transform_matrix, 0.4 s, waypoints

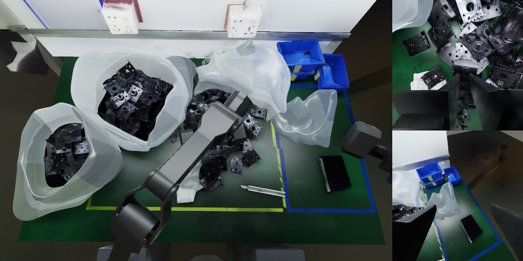R 312 -374 302, 70 -31 -64, -41 -91 -1, 86. L 384 -27 67, 18 7 -98, 21 -98 -3, 12. Camera 153 15 761, 35 0 -94, 1 -100 0
right matrix: 0.585 -0.410 0.700 0.312 -0.269 -0.912 -0.310 -0.374 0.765 -0.007 -0.644 0.302; gripper: 0.086
left matrix: 0.962 0.206 0.181 0.384 0.197 -0.978 0.065 -0.027 0.190 -0.027 -0.981 0.067; gripper: 0.012

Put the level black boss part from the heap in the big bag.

right matrix: 0.586 -0.411 0.698 0.312 -0.269 -0.912 -0.310 -0.374 0.764 -0.006 -0.645 0.302
left matrix: 0.924 0.098 0.369 0.392 0.169 -0.972 -0.165 0.008 0.342 0.215 -0.915 0.216; gripper: 0.000
